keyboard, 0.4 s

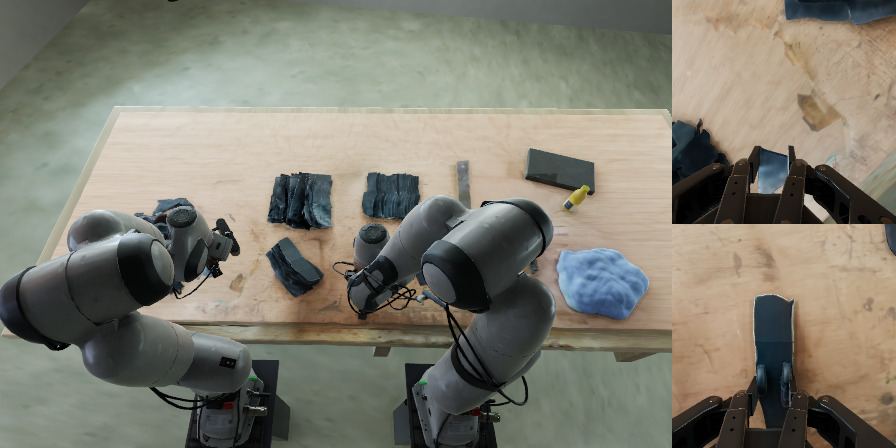R 81 1157 476, 0 100 -1, 97 0 -22, 35. L -406 1099 526, -7 99 9, 53 11 -84, 34. Camera 1178, -1 85 53, 100 1 0

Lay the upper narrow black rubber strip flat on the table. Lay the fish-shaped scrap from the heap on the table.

R> f4 w1 z13 L> d37 f9 w1 k2 q15 x34
